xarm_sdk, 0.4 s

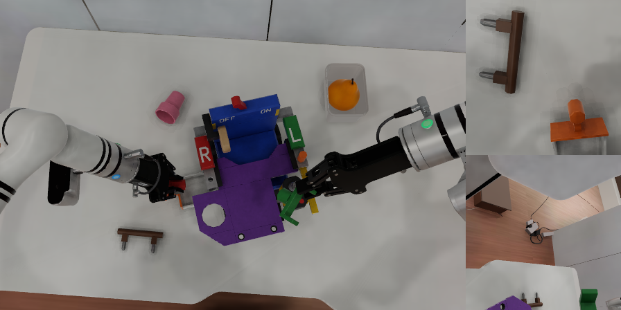R 298 -82 334, -22 79 -57, 14 61 78, 15. L 355 130 100, 0 -49 -87, 100 7 -4, 19. Camera 160 18 920, 30 1 -95, 2 -100 0
right.set_servo_cartesian([298.4, -82.2, 333.8, 126.2, -14.5, -174.5])
right.set_gripper_position(217)
left.set_servo_cartesian([355.4, 130.2, 100.4, -177.5, 29.0, 95.3])
left.set_gripper_position(266)

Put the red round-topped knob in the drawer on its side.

right.set_gripper_position(0)
left.set_servo_cartesian([361.2, 102.6, 65.3, -179.9, 28.1, 89.7])
left.set_gripper_position(0)
